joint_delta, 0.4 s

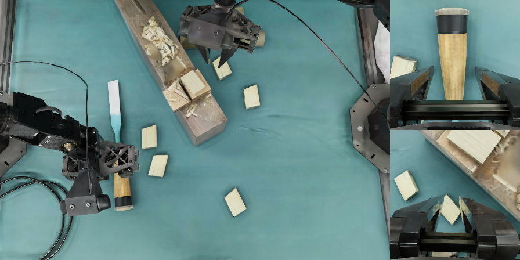R joints -31 25 -3 26 79 -106, 139 -54 107, -45 9 -89, 36 93 -9, 20. L joints -9 1 48 -29 29 102, -95 162 31, -27 -21 -94, -10 98 -19, 53. Camera -148 1 797, 19 -1 -98, -2 -100 1

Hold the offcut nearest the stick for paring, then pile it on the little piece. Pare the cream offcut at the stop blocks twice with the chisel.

R515453584474396668501 L501496501495499498501
